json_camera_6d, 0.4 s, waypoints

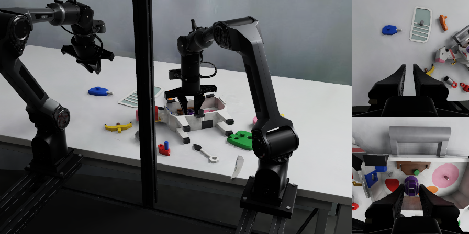R 46 -16 1458, 1 88 48, 96 -15 25, 30. L -248 -149 1414, 16 56 81, 94 17 -30, 15. Camera 740, 0 -87 -49
{"right": {"position": [0.046, -0.016, 1.458], "rotation": [-0.292, -0.458, 0.840, 0.956, -0.150, 0.251], "gripper": 0.030}, "left": {"position": [-0.248, -0.149, 1.414], "rotation": [0.302, -0.813, 0.498, 0.940, 0.166, -0.300], "gripper": 0.015}}

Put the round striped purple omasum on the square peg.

{"right": {"position": [0.046, -0.007, 1.462], "rotation": [-0.289, -0.456, 0.842, 0.957, -0.144, 0.250], "gripper": 0.000}, "left": {"position": [-0.248, -0.149, 1.414], "rotation": [0.303, -0.812, 0.499, 0.939, 0.165, -0.300], "gripper": 0.015}}
